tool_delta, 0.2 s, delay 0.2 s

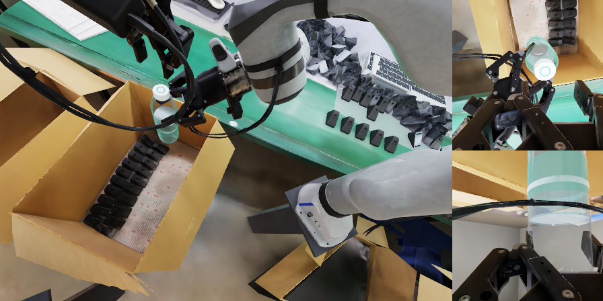R -78 439 277, -83 50 -25, 30 1 -95, 56. L -75 281 272, 0 100 1, -86 0 52, 52. Camera 715, 16 91 38, 98 -18 0

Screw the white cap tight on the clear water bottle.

R500500500500500500460 L498501496500500500499
